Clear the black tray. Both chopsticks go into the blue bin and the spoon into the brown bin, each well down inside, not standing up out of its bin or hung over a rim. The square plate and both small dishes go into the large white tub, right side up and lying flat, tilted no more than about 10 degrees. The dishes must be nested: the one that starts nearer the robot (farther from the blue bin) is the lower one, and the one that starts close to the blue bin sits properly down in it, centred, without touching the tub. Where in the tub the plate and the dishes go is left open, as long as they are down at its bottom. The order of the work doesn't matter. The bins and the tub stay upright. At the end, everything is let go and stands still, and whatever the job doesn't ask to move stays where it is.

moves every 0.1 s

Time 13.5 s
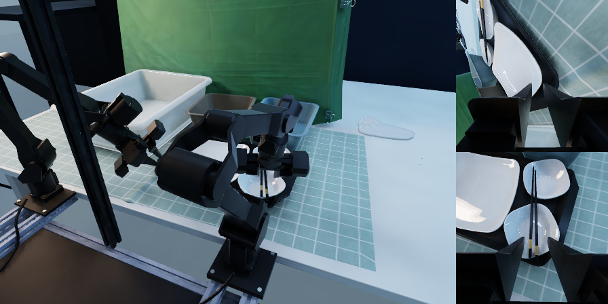C532 R524617402502587549600502492039 L449621425561575525429566474019

R499526514 L513522502
R500524514 L514521504
R500520511 L511517505
R501516509 L510513503
R501509504 L506506502
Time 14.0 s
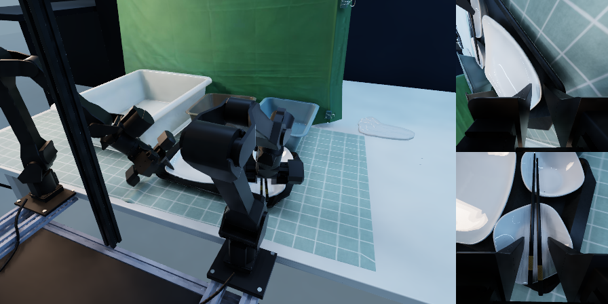C532 R524627408503587549600501492039 L455629427561575525429566473019

R501503501 L502502500
R500501499500500500460 L500501500501500500481
R500501499500500500460 L500500500501499500481
R499501499499500500475 L499501500500500500494
R500500500500500500489
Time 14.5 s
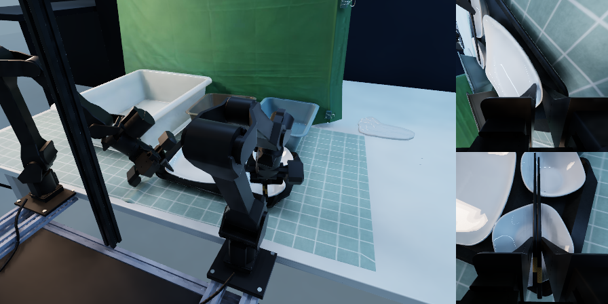C532 R524627408503587549600501492011 L455629427562575525430566474004

R500494499500500500490 L497492500
R500488499500500500490 L495483499
R500478500 L494471499
R500473500 L495462499
R499465500 L495458498
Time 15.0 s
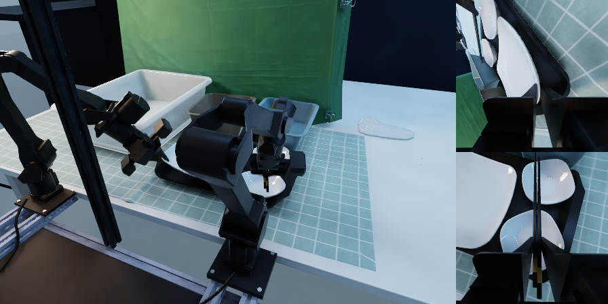C532 R524618408503587549600502492010 L453617427561575525429566474002

R499459500 L495458497
R499464499 L497459496
R500470500 L497460497
R500483500 L498477499
R500494500 L501490499
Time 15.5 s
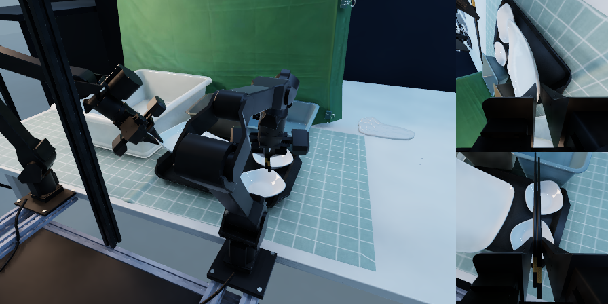C532 R524604408503587549600502492010 L451602425560576524429565474002

L502498500
L501497501
L501497501
L501498500
L501498500
L501498500
hold
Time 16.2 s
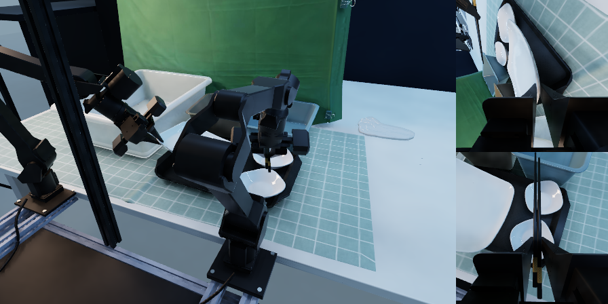C532 R524604408503587549600502492010 L451602425561575525429566474002

hold
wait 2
R503500515
R507499530
R512492549
R514488559502501500490
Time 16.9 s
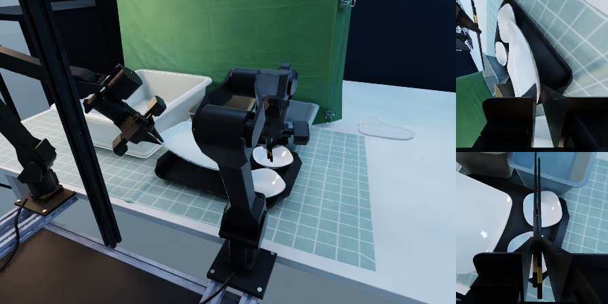C532 R527603422502587549600501492010 L451601425561575525429566474002

R516489566501500499490
R517492567498500499490
R518497567495499500490
R520501566493499499490
R522509564491499499490
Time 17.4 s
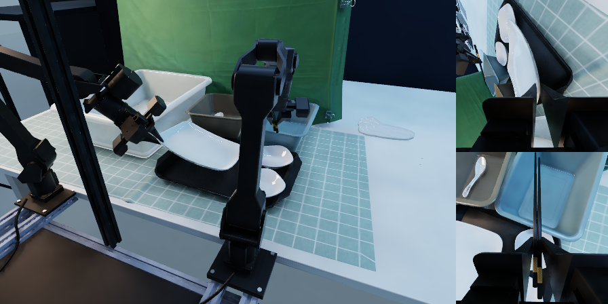C532 R536602455503591542600500493010 L452601425561575525429566474002

R522513563490499499490
R523521556490499500490 L497487504500500498498
R521525550491500500490 L494472509501500496498
R514531533495500500490 L488457521503497489498
R509534519 L482451530505494484497
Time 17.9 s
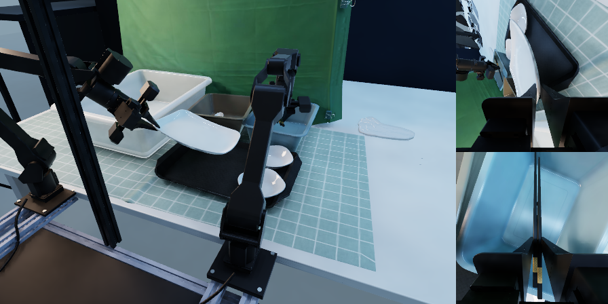C532 R545615478503596529600499494010 L448590431567568528437573474003

R504529511 L476455542506486482497
R502524509 L472461549507480482497
R502511504 L470472554506477486497
R501502502 L469477558505475489497
R501499500501500500516 L470486560502475494497
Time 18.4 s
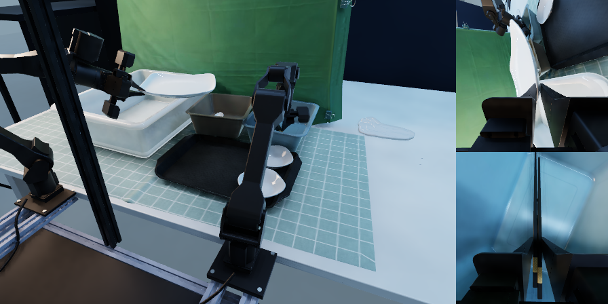C532 R546624481502596529600499495010 L434574457565548559468588465003

R501498500501500499516 L470491562500475497497
R500500500500500500515 L471500563497475501497
L473506562494475502497
R498486496 L476516561490476505497
R497476491 L477523560486476506497
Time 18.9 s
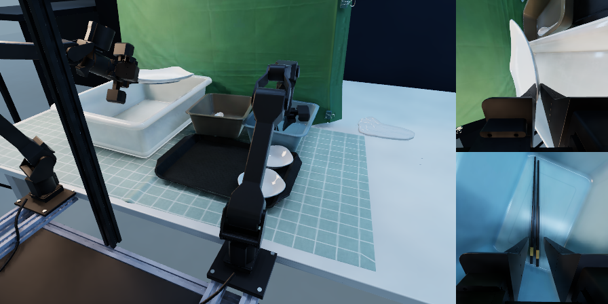C532 R545621480502596529600499495026 L420577488533557576483582446003

R497463483 L481534555484477507497
R498457478 L484541551483477507497
R505458466504504499500 L491545537486484506497
R509459458507507498500 L496546525489492505497
R513460454510511497500 L499542511494498503497
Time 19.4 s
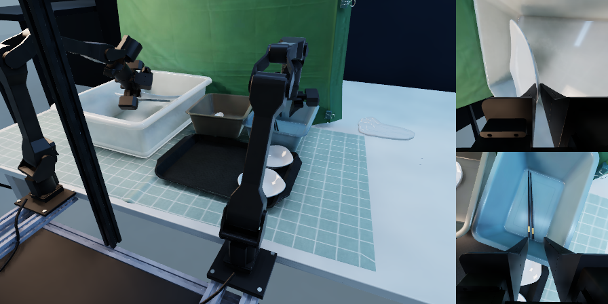C532 R548600465506593535599498488026 L414599506506576565494565425003

R513460455511512497500 L500538503496499501497
R512460454514516497500 L499536499
R513462454516520497500 L500536498498500501497
R513463455516522497500 L500534497497501500498
R513464456515522497500 L500532497497501500498
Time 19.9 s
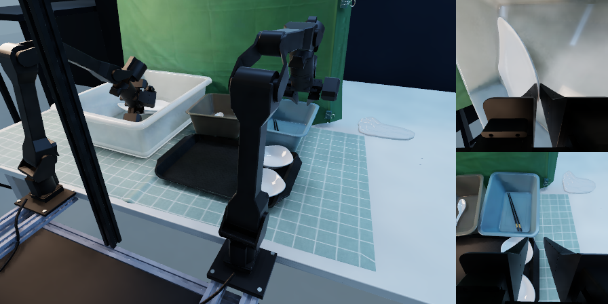C532 R554582445523583551592498461026 L414614506505578563493563422002

R510471464510515498500 L499526498
R508477472505508500500 L501522498498500501499
R504488485 L500520498
R501496495 L500521498498500500498
L499514498
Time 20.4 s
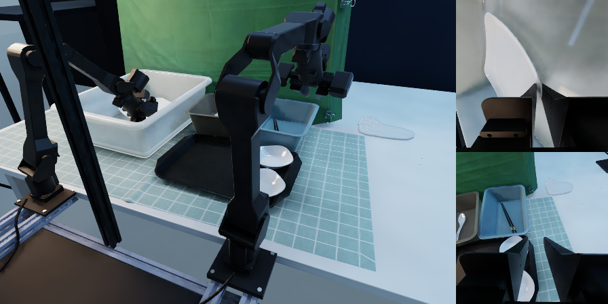C532 R558572434532578554585501447026 L414625505505579561493561421003

L499506499
L499503499
L499502498
L498503499
L499502499
hold
L499502498
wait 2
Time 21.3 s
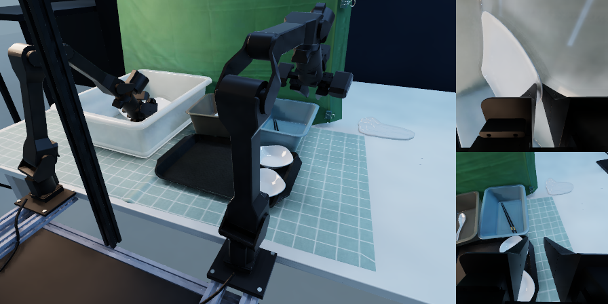C532 R558572434532578554585501447026 L414626505505579560494561421004

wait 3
L500501499499500501515
L500501499499500501515
L499492492499500501513
L499479487
L499465487
